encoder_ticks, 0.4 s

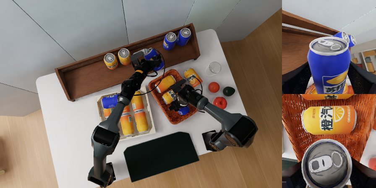R joints 29 97 -54 -2 60 15, 226 -194 108, -12 -3 -99, 24 -97 0, 66. L joints -37 131 -101 -40 12 -9, 487 -113 191, 53 -66 -54, -15 -69 70, 66. Camera 187 45 1152, 14 -4 -99, -28 -96 0
2377,3146,1431,2021,2736,2222,66,1624,3542,903,1596,2182,1944,66

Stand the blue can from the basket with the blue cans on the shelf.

2380,3123,1413,2018,2773,2224,25,1583,3731,704,1461,1907,2418,25
